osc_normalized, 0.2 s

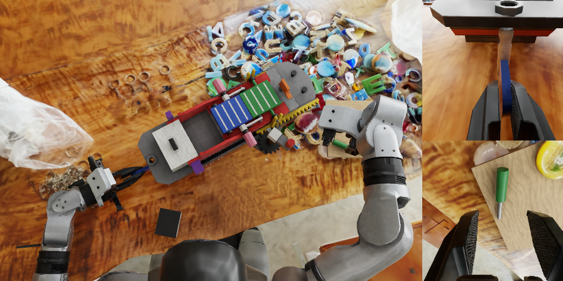R 301 -293 84, -2 -6 -100, 94 -33 0, 42. L 230 162 24, 49 -82 -29, -86 -51 0, 7. Camera 117 -2 846, 23 1 -97, 4 -100 0

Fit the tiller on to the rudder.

[0.000, 0.000, 0.000, 0.000, 0.000, 0.000, -0.02, 0.011, -0.022, -0.002, -0.005, -0.004, 0.002, 1.00]
